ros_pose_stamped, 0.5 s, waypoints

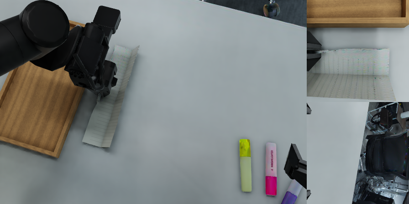R 353 -213 212, 79 16 -59, 19 -98 -2, 107. L 431 226 24, 0 1 -100, -6 -100 -1, 9. Camera 171 44 834, 30 7 -95, 21 -98 0
right_pose: {position: {x: 0.3530, y: -0.2126, z: 0.2120}, orientation: {x: -0.888, y: -0.081, z: -0.449, w: 0.049}}
right_gripper: {position: 0.1066}
left_pose: {position: {x: 0.4308, y: 0.2263, z: 0.0241}, orientation: {x: -1.000, y: 0.028, z: -0.001, w: 0.005}}
left_gripper: {position: 0.0088}

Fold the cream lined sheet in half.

left_pose: {position: {x: 0.4302, y: 0.2122, z: 0.0238}, orientation: {x: -1.000, y: 0.029, z: -0.002, w: 0.004}}
left_gripper: {position: 0.0000}
